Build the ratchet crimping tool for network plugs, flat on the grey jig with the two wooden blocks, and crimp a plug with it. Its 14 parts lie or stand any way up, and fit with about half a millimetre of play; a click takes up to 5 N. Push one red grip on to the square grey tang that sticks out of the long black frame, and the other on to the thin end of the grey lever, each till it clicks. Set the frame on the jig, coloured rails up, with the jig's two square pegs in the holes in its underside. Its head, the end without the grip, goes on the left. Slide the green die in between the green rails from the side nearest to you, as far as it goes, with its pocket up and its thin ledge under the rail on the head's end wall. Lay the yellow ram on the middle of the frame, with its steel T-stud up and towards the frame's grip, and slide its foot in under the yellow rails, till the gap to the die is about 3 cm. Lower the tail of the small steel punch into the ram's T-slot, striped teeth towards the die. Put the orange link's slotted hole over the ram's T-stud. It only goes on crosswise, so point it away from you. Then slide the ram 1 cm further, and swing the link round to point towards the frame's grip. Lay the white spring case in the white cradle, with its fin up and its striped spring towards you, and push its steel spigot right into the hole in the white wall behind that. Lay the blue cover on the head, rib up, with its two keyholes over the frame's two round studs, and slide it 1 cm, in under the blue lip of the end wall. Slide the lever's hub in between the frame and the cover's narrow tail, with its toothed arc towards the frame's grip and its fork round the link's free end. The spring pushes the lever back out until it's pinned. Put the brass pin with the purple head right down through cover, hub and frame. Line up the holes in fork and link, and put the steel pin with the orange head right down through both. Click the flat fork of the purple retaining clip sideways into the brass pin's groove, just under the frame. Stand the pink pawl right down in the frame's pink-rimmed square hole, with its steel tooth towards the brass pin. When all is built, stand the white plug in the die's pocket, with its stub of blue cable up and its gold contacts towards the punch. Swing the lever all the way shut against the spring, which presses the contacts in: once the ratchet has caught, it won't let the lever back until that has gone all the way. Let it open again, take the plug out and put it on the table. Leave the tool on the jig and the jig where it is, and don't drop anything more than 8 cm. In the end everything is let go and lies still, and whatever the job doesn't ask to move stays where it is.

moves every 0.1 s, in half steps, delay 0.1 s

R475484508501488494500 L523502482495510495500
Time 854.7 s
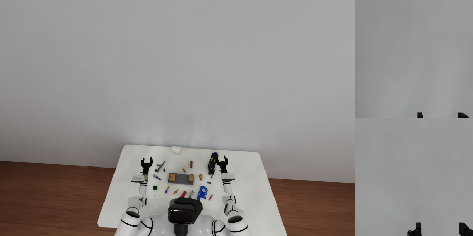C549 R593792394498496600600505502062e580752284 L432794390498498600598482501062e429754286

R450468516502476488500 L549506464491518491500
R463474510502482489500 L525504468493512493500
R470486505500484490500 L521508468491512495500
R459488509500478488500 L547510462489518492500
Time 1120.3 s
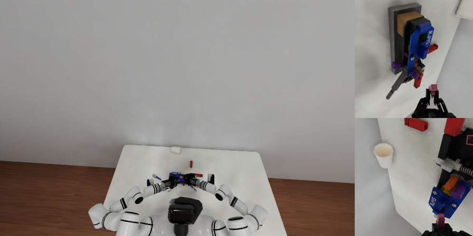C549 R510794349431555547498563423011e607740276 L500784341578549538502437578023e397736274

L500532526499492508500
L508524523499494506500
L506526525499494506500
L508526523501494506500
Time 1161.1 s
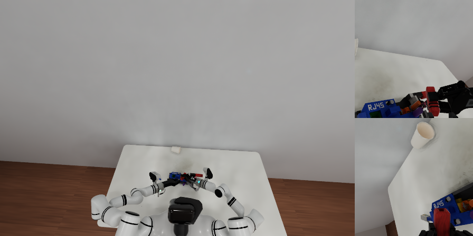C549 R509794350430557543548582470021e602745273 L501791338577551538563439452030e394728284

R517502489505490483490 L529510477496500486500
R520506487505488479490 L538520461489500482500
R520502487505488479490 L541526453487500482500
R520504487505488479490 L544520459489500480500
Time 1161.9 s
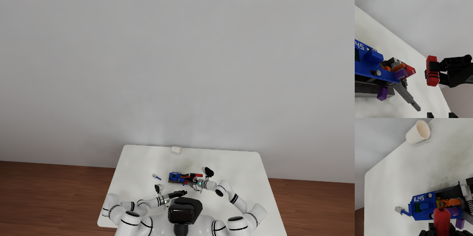C549 R517797344441573536573567485022e606739279 L515800322588536531546418465030e404739287

R518506485503486481490 L545524450485502482500
R520506485503482479490 L547520454487504482500
R526508484502480475490 L549524450485504480500
R518504489503484481490 L537522456489504483500
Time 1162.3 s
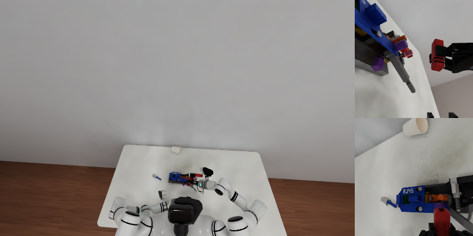C549 R521799340449581530584555495022e607736284 L523807312593528526534410474030e413747284

R520508487503482481490 L534514462492502485500
R527512479502478475490 L534516462490502485500
R531514477502474471490 L526508474493502491500
R529514479502472471490 L513500490
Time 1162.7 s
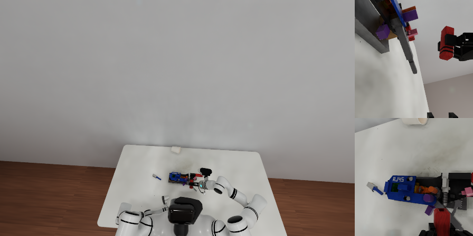C549 R526801336458588524591541509022e607732290 L529810305595521523526406480030e420753279

R529514481500472474490
R531516481498472474490e487486530 Le498504474
R533518481496472474490e484490529 Le499506470
R529520477496472476490 L501504494
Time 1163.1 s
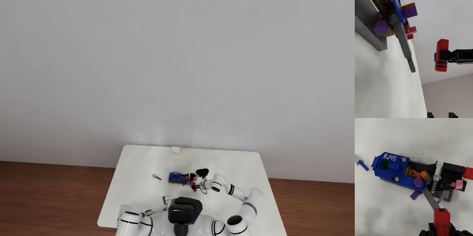C549 R532805331472595515593523528022e604728297 L529810305595521522525405479030e421754276

R527520478496472476490
R527520479494472477490 L501498504
R527522479493472479490
R527524479493472479490
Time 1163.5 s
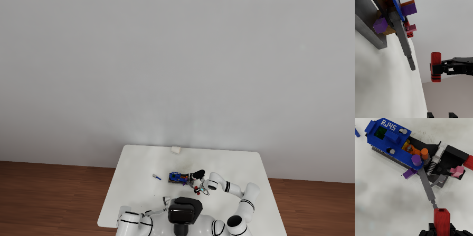C549 R538810326485599507588510546022e600726303 L529809305595521522525405480030e421754275

R527524479491470479490
R525524480491470479490
R515514490494484489490
R511512490494486491490
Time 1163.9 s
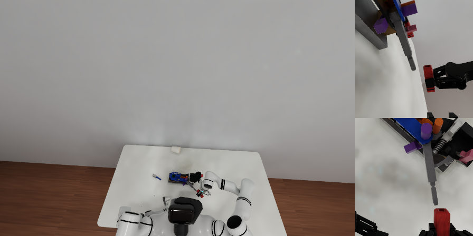C549 R543814322497600499579503561022e596725307 L529809305595521523526405480030e421754275

R515514490494484489490
R511510492495488493490
R507510495495490495490
R509512494495490493490
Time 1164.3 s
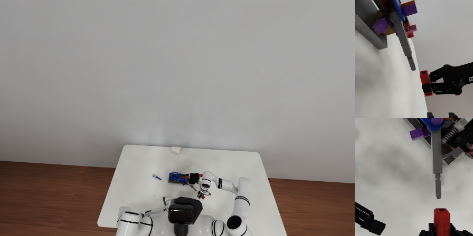C549 R546817321503600495573501568022e593725309 L529809305595521523526405480030e421754275

R503508495497494496490
R498506502
R495510507
R493512507500500498490
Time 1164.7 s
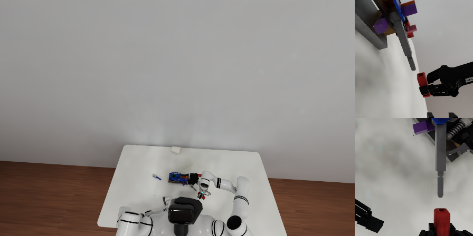C549 R546818321505600494571501570022e591725310 L529809305595521523526405480030e421754274

R491510507
R491510507
R495506505
R498502502
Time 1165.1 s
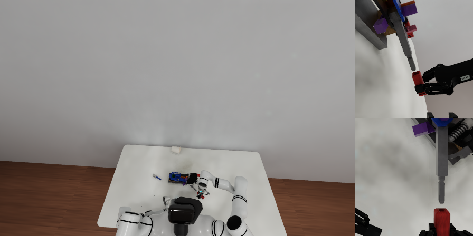C549 R545820321506600494571500570022e589726310 L529809305595521523526405480030e421754274

hold
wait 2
R497502505
R493502509
R489500510500498502490
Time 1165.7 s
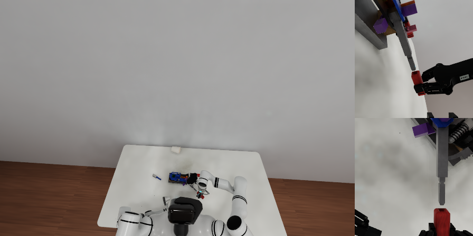C549 R545821322506600494571500570022e589726310 L529809305595521523525405480030e421754274

R489500508
R491500507
R489500510
R487498510
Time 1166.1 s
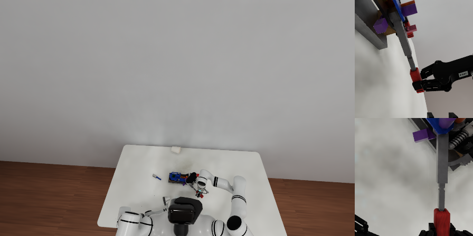C549 R543821324505600494570501571022e587726311 L529809305595521523526405480030e421754274

R489498510
R493500507
R496500503
hold
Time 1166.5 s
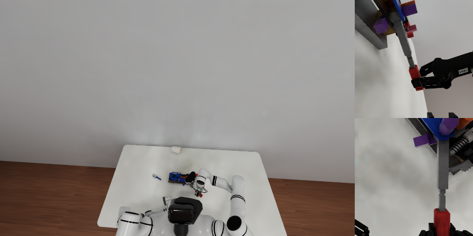C549 R542821325505600494570501571022e586726312 L529809305595521523525405480030e421754274

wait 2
R493500509
R486500514
R482500517
R482500515
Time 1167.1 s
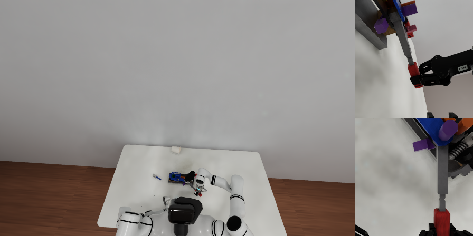C549 R540821327505600494570501571022e584726313 L529809305595521523525405480030e421754274

R489500510
R491500507
R491500509
R489498510
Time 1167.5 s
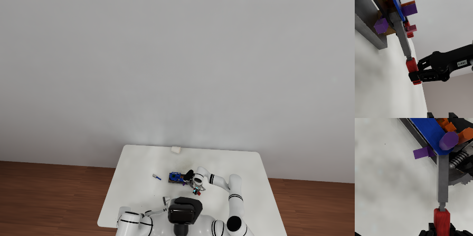C549 R538821329505600494570501571022e581726314 L529809305595521523525405480030e421754274

R487498510
R488500512
R490500512
R495500507
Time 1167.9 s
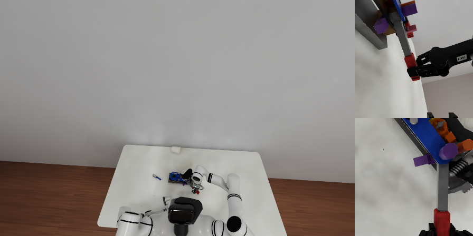C549 R536821330505600494570501571022e579726314 L529809305595521523525405480030e421754274

R496500503
R496500503
R496500503
R496500503
R496500503
R496500503
R496498503
R498498502
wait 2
R498500502500500500514
R500500502500500500509
